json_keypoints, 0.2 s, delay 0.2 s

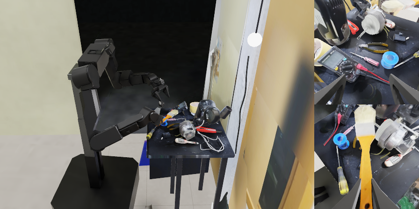R 417 -149 162, 39 54 -74, 82 -58 1, 15. L 413 150 142, 60 -57 -56, -72 -69 -6, 70. Camera 551 -1548 1251, -9 82 -56, 99 11 0
{"right": {"points": [370.1, -214.2, 250.7, 402.3, -138.7, 161.4, 431.1, -158.9, 161.6]}, "left": {"points": [341.3, 218.7, 209.7, 380.8, 119.1, 139.4, 445.2, 181.4, 144.8]}}

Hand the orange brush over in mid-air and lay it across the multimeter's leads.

{"right": {"points": [392.2, -177.2, 239.1, 406.3, -98.4, 149.1, 425.4, -104.2, 149.3]}, "left": {"points": [367.1, 206.3, 231.7, 372.3, 105.2, 152.7, 453.6, 147.2, 157.3]}}
